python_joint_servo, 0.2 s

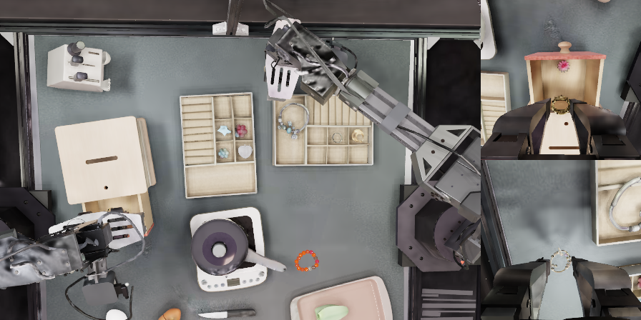R joints -42 37 -19 -1 74 146, 340 -87 46, -3 -4 -100, -99 11 2, 23. L joints 11 -16 39 1 65 91, 51 224 139, -1 0 -100, -13 99 0, 20. Camera 211 39 868, -7 -7 -99, -1 -100 7
right.servo_j([-0.728, 0.649, -0.330, -0.025, 1.290, 2.548])
right.gripper.move(0.023)
left.servo_j([0.192, -0.279, 0.685, 0.015, 1.140, 1.583])
left.gripper.move(0.020)

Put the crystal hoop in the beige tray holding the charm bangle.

right.servo_j([-0.729, 0.636, -0.343, -0.018, 1.295, 2.545])
right.gripper.move(0.013)
left.gripper.move(0.000)
